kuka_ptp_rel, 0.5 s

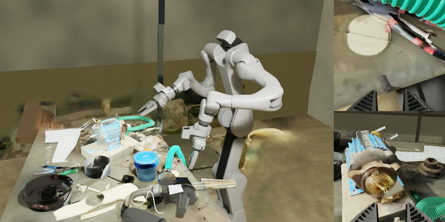R joints -89 -21 -12 -153 47 -62 -49, 492 -134 196, 87 6 -49, 7 -100 0, 35. L joints 83 76 1 -126 -114 66 44, 347 298 36, 22 -9 -97, -32 -95 2, 34. Camera 959 1629 870, -32 -88 -34, -94 34 0

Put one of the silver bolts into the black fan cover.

R: PTP_REL {A1 -4.72, A2 -0.41, A3 3.03, A4 -2.27, A5 -2.86, A6 1.88, A7 3.39}
R: GRIP(36.1)
L: PTP_REL {A1 -1.88, A2 0.04, A3 2.04, A4 0.59, A5 -0.56, A6 0.06, A7 0.36}
L: GRIP(34.8)
